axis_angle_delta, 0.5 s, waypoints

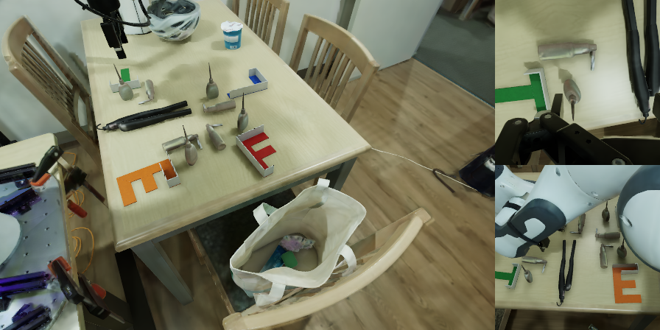R 409 403 193, 3 -2 -100, -28 -96 1, 87. Camera 353 -426 584, 31 54 -78, 87 -50 0

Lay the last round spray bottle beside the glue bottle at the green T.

position: 0.0 0.0 -0.1; rotation: 0.26 -0.82 -0.51 0.4; gripper: 8.7
